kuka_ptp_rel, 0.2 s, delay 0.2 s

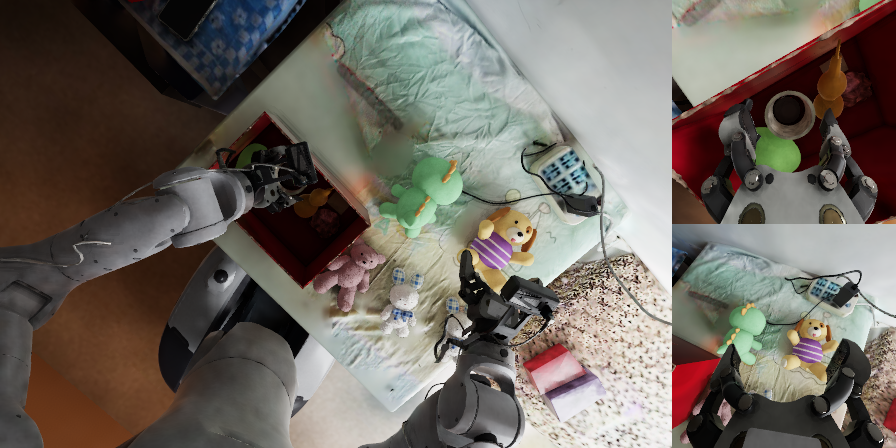R joints -89 -78 93 -126 -76 -3 63, 458 -241 196, 80 13 -58, 15 -99 -1, 121. L joints 76 -54 -61 -112 54 -8 -64, 387 152 81, 38 -34 -86, -67 -74 0, 85. Camera 462 99 810, -15 -10 -98, 52 -85 1

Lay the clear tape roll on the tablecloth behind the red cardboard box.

L: PTP_REL {A1 -0.05, A2 -0.51, A3 0.42, A4 1.09, A5 0.54, A6 0.03, A7 0.67}
L: GRIP(44.7)
